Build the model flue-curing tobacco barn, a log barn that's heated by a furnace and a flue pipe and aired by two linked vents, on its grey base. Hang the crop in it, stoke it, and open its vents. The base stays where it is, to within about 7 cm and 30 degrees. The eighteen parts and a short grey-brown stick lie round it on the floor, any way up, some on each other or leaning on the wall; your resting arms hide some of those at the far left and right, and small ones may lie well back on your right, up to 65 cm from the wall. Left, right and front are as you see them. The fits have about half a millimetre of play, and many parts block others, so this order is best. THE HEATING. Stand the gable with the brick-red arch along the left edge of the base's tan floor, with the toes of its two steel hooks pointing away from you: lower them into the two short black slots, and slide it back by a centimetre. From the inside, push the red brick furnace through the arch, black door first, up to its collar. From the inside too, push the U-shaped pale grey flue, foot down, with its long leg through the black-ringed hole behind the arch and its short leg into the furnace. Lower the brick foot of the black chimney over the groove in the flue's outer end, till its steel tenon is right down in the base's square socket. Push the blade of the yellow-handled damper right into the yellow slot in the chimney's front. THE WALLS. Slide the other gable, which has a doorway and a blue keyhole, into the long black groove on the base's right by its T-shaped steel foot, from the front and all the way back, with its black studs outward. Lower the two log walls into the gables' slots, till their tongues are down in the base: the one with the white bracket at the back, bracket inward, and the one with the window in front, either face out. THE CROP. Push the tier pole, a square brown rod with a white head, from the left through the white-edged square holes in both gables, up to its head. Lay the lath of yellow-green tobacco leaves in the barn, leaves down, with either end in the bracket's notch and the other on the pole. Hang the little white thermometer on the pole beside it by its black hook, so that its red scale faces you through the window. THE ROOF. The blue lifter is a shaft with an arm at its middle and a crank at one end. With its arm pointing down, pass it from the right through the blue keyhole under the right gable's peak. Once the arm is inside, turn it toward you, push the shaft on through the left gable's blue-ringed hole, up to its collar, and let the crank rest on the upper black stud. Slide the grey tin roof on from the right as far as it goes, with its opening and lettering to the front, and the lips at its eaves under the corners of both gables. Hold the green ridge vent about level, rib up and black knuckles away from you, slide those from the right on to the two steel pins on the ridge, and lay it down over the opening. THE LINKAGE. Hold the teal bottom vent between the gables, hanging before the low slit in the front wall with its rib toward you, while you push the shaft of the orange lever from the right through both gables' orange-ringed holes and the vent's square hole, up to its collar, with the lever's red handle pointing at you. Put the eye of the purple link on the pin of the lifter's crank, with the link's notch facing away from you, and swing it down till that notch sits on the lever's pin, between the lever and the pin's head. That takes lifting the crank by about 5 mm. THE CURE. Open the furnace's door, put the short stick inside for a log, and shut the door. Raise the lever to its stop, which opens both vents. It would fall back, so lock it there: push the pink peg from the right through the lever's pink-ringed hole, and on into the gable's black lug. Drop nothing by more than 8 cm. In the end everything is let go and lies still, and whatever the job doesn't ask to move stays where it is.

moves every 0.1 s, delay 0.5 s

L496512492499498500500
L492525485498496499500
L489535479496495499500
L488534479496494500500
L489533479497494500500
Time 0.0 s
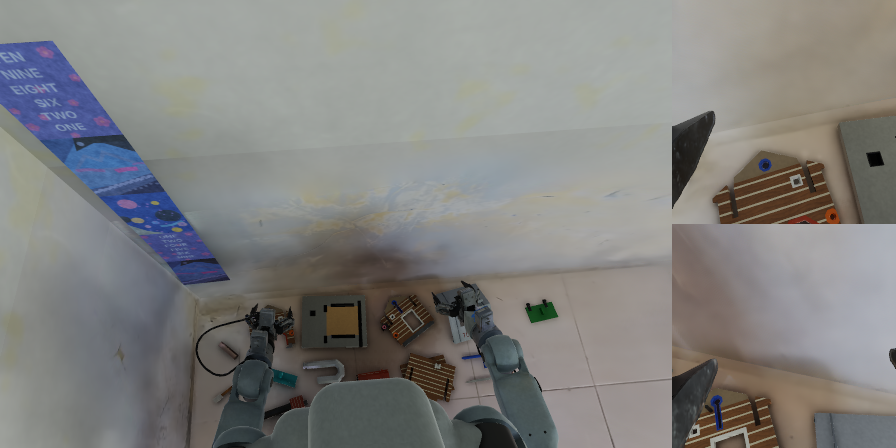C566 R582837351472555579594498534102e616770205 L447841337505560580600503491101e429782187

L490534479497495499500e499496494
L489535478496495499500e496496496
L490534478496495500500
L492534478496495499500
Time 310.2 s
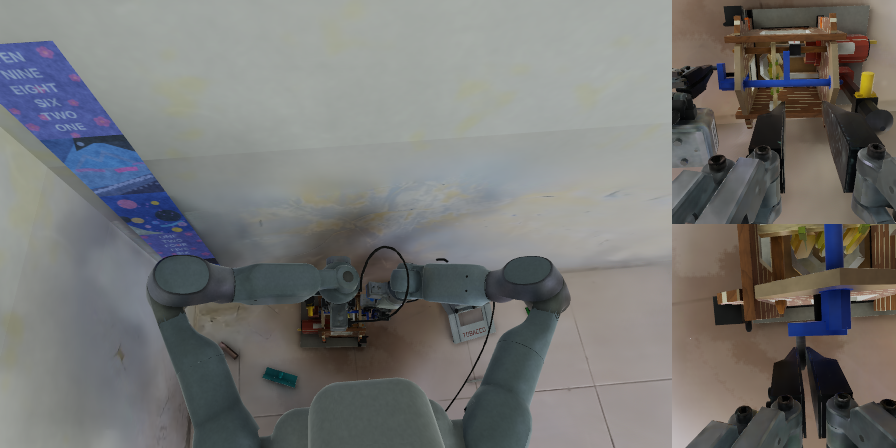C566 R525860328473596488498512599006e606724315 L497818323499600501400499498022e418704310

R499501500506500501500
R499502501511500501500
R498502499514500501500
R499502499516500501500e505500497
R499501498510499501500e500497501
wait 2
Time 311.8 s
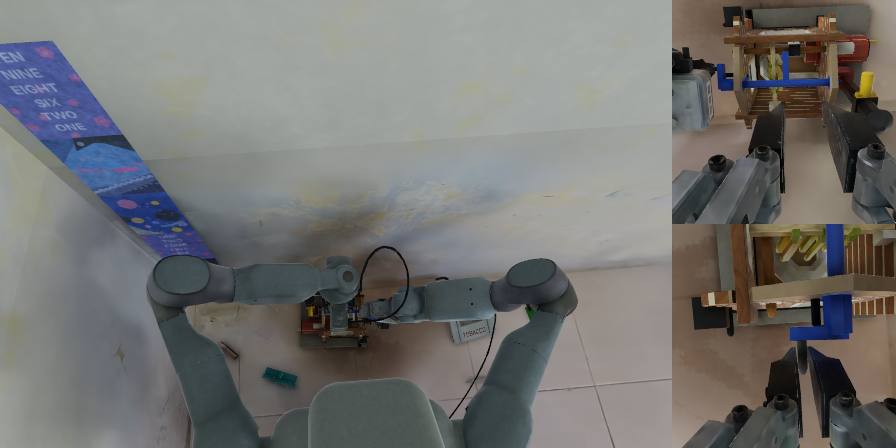C566 R525861329472595510498489599016e608724313 L497818323499600501400499498022e418704310

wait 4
R504488500
R507476499
R517476500500499500492
R526483500499498500492e512470494
R534495503499498499494e508474495
R537503506499497499500
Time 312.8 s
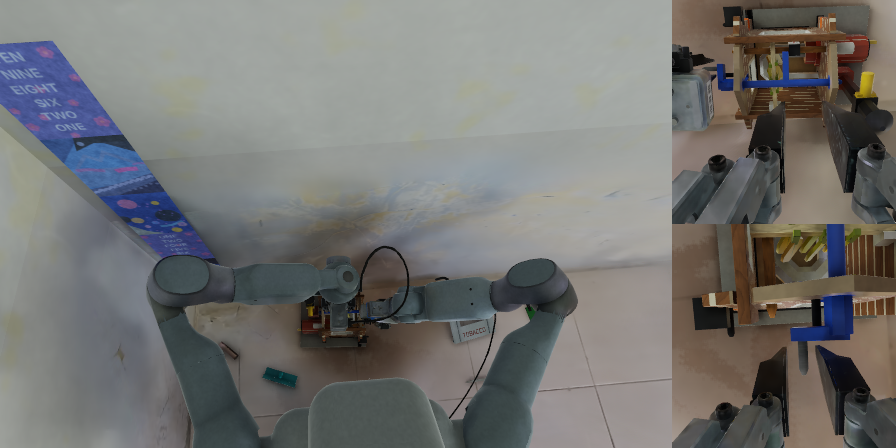C566 R526860329472595510498489599019e610722312 L497818323499600501400499498022e418704310

R539509506498497499500
R528507506
R527506507500499498500
R531507506499498499500
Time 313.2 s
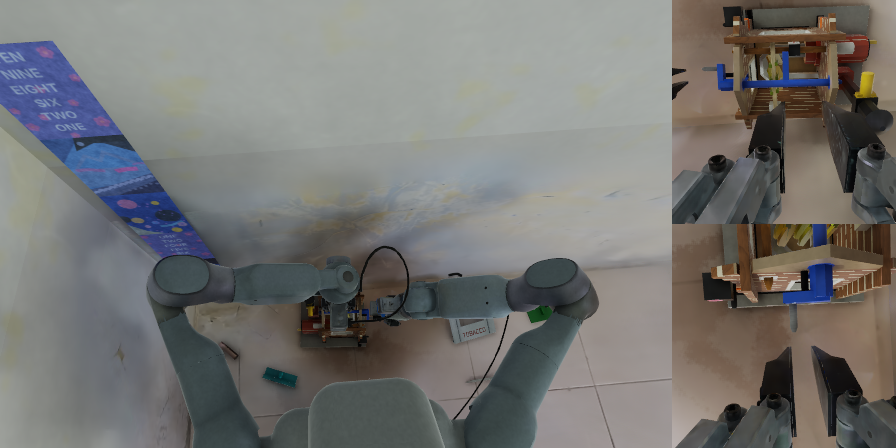C566 R534852330471595509496489599012e615714310 L497818323499600501400499498022e418704310

R539509508498498499500
R528507506
R527506507500499499500
R531507505499497499500
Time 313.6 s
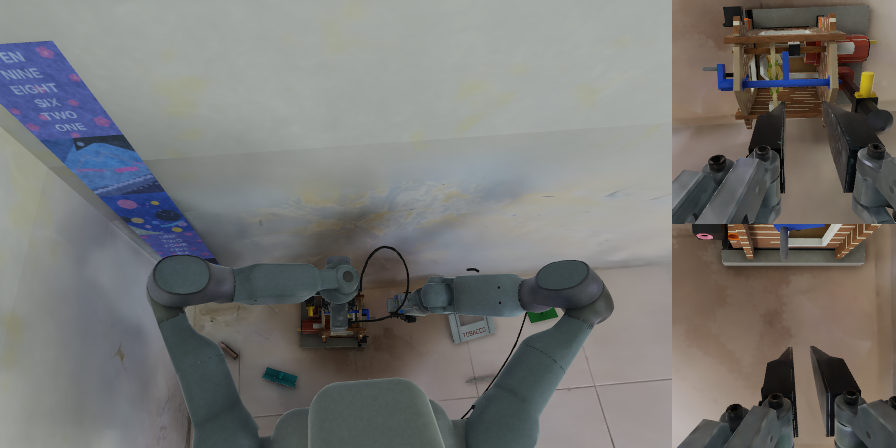C566 R546855332472596506492491599012e618710307 L497818323499600501400499498022e418704310

R540509508499498498500
R527506506
R527506506499498499500
R531507506498497500500
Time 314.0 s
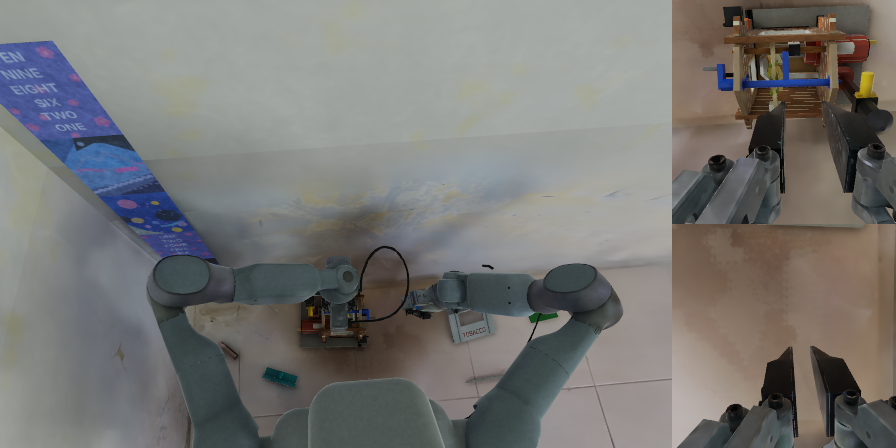C566 R557857334471596504489492599012e621710304 L497818323499600501400499498022e418704310

R541509508499498499500
R529507504
R528507504499499498500
R531508505498497499500
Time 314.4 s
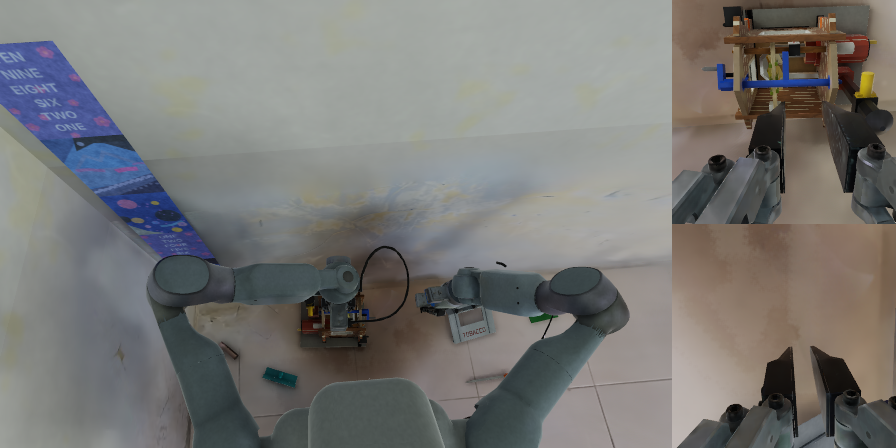C566 R568860336472596502485494599012e623710302 L497818323499600501400499498022e418704310

R539510507498497499500
R529507505
R529507504499499498500
R532508504499497499500
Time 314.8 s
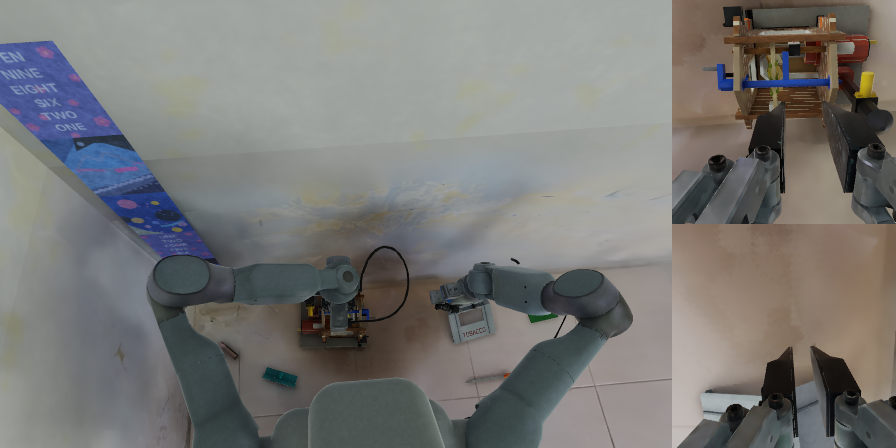C566 R580862339472596500483495598012e624711301 L497818323499600501400499498022e418704310

R537509506499497498500
R528507504
R523506504499499499500
R521506502
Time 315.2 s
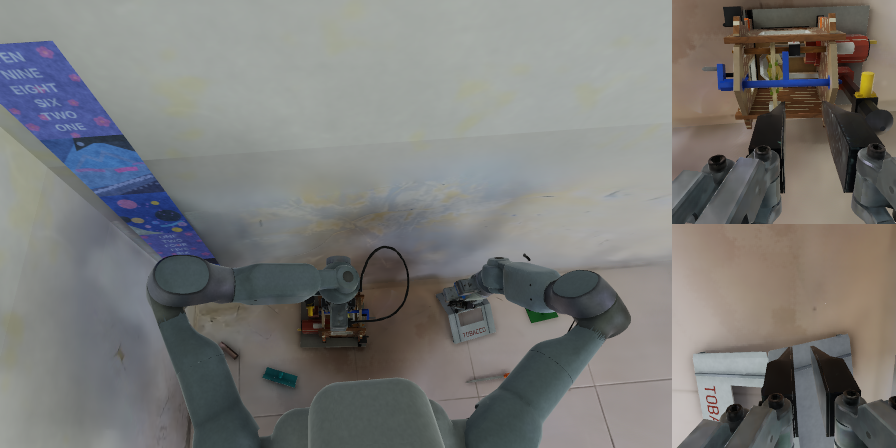C566 R592865341472596497479497598012e624713301 L497818323499600501400499498022e418704310

R520505504499499499500
R515503503
R511503503500499500500
R509503502
